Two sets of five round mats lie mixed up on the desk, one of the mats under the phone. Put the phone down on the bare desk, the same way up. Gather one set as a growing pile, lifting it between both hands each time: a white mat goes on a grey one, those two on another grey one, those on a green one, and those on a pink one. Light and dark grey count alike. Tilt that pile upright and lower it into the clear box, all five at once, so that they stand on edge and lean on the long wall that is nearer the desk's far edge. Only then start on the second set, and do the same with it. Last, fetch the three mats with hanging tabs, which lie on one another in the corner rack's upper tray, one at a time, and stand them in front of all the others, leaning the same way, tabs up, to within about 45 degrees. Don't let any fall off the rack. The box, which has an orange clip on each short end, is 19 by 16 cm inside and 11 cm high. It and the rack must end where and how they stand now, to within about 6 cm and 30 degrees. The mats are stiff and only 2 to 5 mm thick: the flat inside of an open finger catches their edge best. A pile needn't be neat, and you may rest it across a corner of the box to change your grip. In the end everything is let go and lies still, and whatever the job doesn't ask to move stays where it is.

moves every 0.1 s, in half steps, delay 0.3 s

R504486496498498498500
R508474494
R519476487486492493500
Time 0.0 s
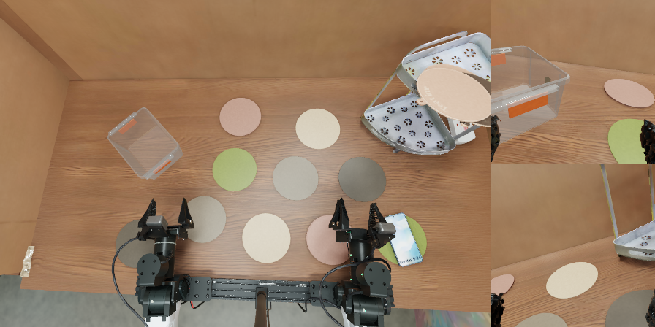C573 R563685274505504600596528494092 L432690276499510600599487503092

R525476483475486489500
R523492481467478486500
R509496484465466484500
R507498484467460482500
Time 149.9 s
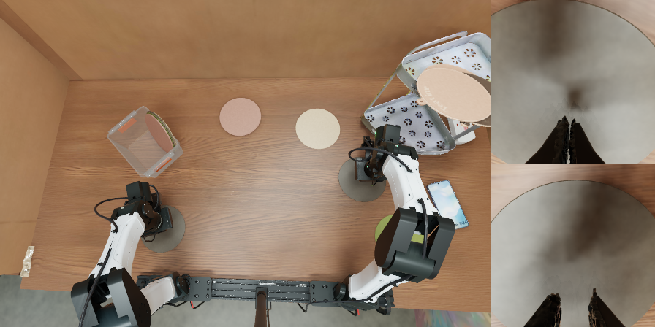C573 R584726301509600504599491495017 L415729260494600493595508530003

R491514488496496496495 L490498501500496508500
R491512488496496496500 L490498499498496508500
R489512489496496496500 L492498498498496508500
R491510490 L492498498498496508500
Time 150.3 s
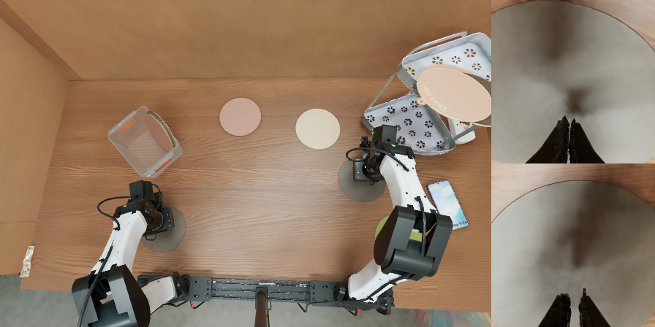C573 R584727301510599503599490495004 L415730260493600493595509530003

R496504496 L492498498498498506500
L494498498
hold
hold
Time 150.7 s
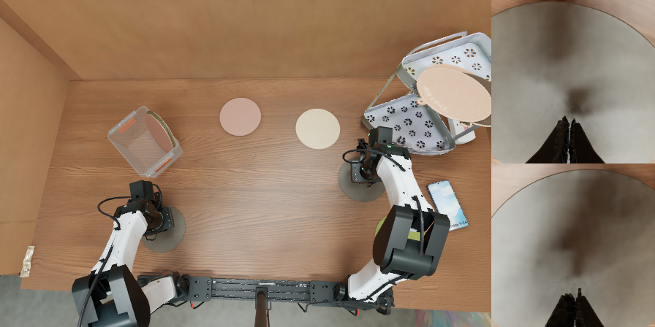C573 R583728299511599501599489497002 L414730260491599492594511531003

hold
hold
hold
R500518496
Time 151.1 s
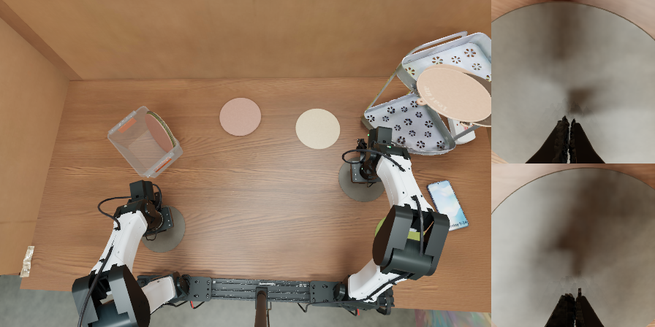C573 R583728299512599501599488497002 L414730260490599492594512531003

R498536492496500502500
R497538490
R498532492
R496518496
R492514498500502502500
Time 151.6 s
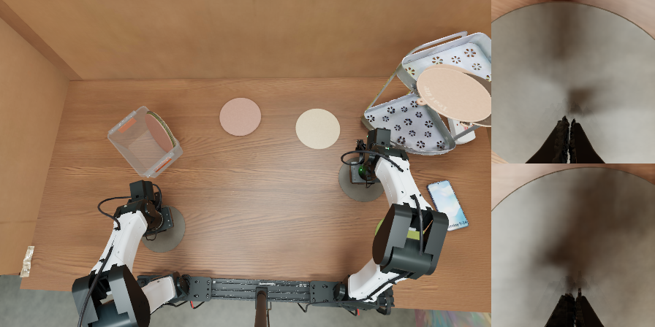C573 R583732299512599501599488497002 L414730260490599492594512531003

R486512499
R478508499502502502500
R470504500
R462500500504502506500
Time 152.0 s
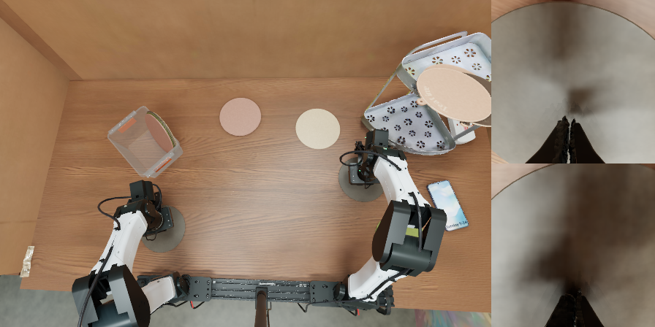C573 R583733299513599500599487497002 L414730260490599492594512531003

R448498499504502508500
R434496499505502512505
R416498496505502516505
R410498495503502518505
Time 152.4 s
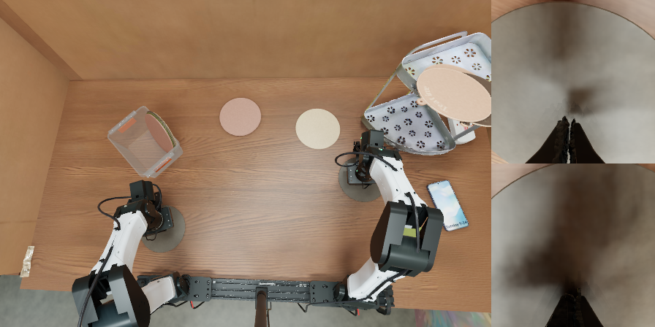C573 R582733299519598501598481495002 L414730260490599492594512531003

R401498491503504518500
R397498489501504520500
R387498488499506520500
R383498490499506520500
